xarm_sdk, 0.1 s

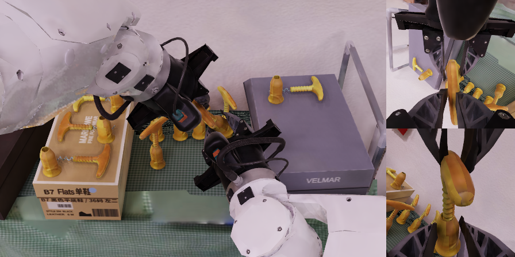R 561 -14 204, 95 28 -11, 29 -76 59, 29. L 535 21 264, 46 -41 -79, -35 73 -59, 13. Camera 14 5 728, 71 3 -70, 3 -100 -2
right.set_servo_cartesian([560.7, -14.0, 204.1, 100.6, -53.3, 97.9])
right.set_gripper_position(275)
left.set_servo_cartesian([534.7, 21.0, 264.1, -143.4, 11.0, -146.1])
left.set_gripper_position(122)

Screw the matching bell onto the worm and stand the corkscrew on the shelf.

right.set_servo_cartesian([561.5, -15.1, 203.2, 100.7, -53.3, 97.8])
right.set_gripper_position(0)
left.set_gripper_position(347)
